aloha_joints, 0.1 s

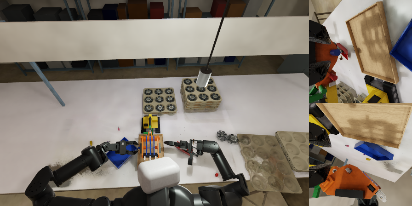R joints -17 -46 14 -97 72 -61 -6, 437 -92 186, 29 92 -27, -25 35 90, 35. L joints 100 98 89 -129 -144 -11 34, 394 120 221, 24 -73 -64, 93 -3 37, 36. Camera -57 16 1258, 64 -3 -77, -5 -100 0
[1.748, 1.704, 1.549, -2.257, -2.514, -0.196, 0.586, 0.39, -0.298, -0.801, 0.244, -1.690, 1.260, -1.072, -0.103, 0.38]

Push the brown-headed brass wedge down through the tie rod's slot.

[1.748, 1.704, 1.549, -2.257, -2.514, -0.196, 0.586, 0.39, -0.492, -0.862, 0.391, -1.587, 1.264, -1.081, 0.059, 0.39]
